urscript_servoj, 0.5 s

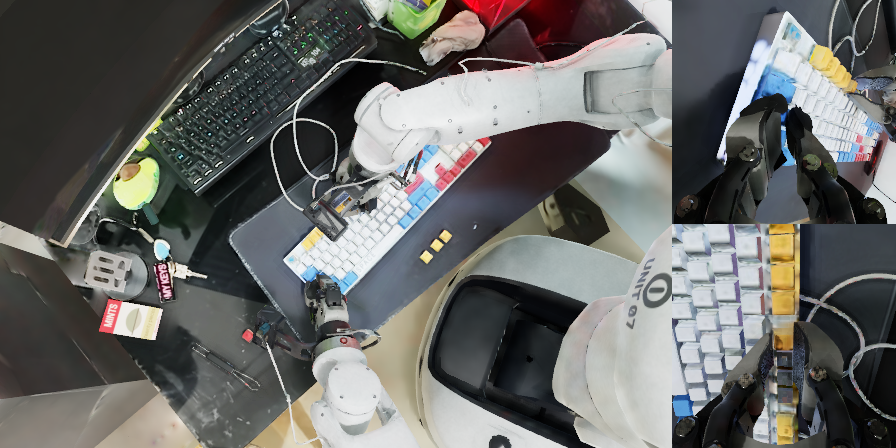R joints -49 -70 43 -69 -59 -36 57, 463 -66 41, 16 41 -90, 93 -36 0, 14. L joints 59 -60 -34 -75 -10 6 -20, 444 63 41, 45 -65 -61, 8 -65 76, 0. Camera 379 167 1120, 7 -19 -98, -92 -39 0
servoj([-0.8483, -1.2241, 0.7499, -1.2103, -1.0352, -0.6223, 0.9960]) # right
rq_move(225) # right
servoj([1.0380, -1.0443, -0.5940, -1.3141, -0.1793, 0.1056, -0.3573]) # left
rq_move(255) # left

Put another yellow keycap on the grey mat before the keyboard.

servoj([-0.8426, -1.2092, 0.7683, -1.2607, -0.9922, -0.6201, 1.0577]) # right
rq_move(255) # right
servoj([1.0352, -1.0503, -0.5912, -1.3021, -0.1776, 0.1046, -0.3593]) # left
